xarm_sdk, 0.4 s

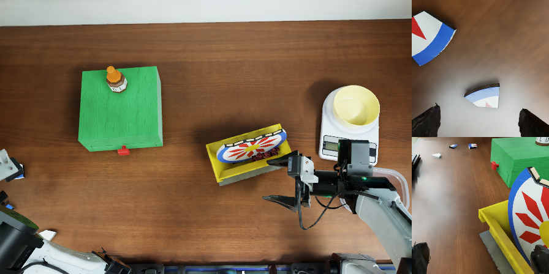R 211 -98 135, 16 94 -30, 99 -16 -1, 75. L 198 560 81, 4 2 -100, -71 -70 -4, 65. Camera 28 40 906, 35 1 -94, -1 -100 -1
right.set_servo_cartesian([211.1, -97.8, 134.6, -178.9, -72.3, 79.5])
right.set_gripper_position(670)
left.set_servo_cartesian([198.0, 559.9, 81.0, -177.4, -1.0, -45.5])
left.set_gripper_position(582)

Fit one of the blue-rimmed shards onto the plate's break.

right.set_servo_cartesian([211.1, -97.7, 134.7, -178.9, -72.4, 79.5])
right.set_gripper_position(675)
left.set_servo_cartesian([179.4, 578.8, 67.0, -177.9, 0.7, -46.0])
left.set_gripper_position(591)
